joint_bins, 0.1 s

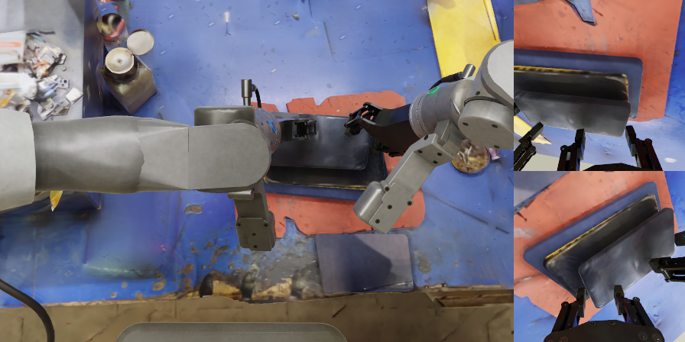R joints 48 53 -69 -94 -33 -23 54, 420 -176 58, 17 33 -93, 41 83 37, 35. L joints -75 16 109 -91 40 2 -50, 435 -68 59, 39 -28 -88, 10 96 -26, 51. Camera 143 -7 875, 27 -3 -96, -1 -100 3

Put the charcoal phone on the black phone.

127 129 128 127 127 128 127 120 129 127 128 127 128 130 127 176
